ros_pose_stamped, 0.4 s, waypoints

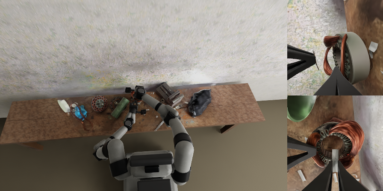R 580 59 109, 20 16 -97, 97 -17 17, 8. L 544 80 69, 94 -26 -22, -19 13 -97, 0. Camera -87 21 1309, 48 -1 -88, -6 -100 -2
right_pose: {position: {x: 0.5803, y: 0.0587, z: 0.1087}, orientation: {x: 0.754, y: 0.644, z: 0.129, w: 0.005}}
right_gripper: {position: 0.0079}
left_pose: {position: {x: 0.5441, y: 0.0796, z: 0.0689}, orientation: {x: -0.448, y: 0.639, z: -0.483, w: 0.397}}
left_gripper: {position: 0.0000}

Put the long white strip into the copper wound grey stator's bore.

right_pose: {position: {x: 0.5794, y: 0.0653, z: 0.0919}, orientation: {x: 0.772, y: 0.623, z: 0.129, w: 0.006}}
right_gripper: {position: 0.0050}
left_pose: {position: {x: 0.5430, y: 0.0802, z: 0.0662}, orientation: {x: -0.449, y: 0.640, z: -0.481, w: 0.396}}
